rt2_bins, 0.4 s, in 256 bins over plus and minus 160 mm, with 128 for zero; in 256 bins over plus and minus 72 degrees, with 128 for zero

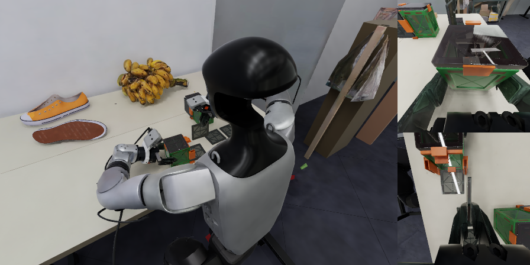R 305 -117 98, 4 35 -94, 99 -16 -2, 6. L 284 39 44, -11 -90 -42, -99 12 0, 73. Camera -175 232 572, 62 -43 -66, -57 -83 0

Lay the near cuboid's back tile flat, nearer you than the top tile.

0 113 65 122 131 86 137 255 128 128 128 128 128 128 68
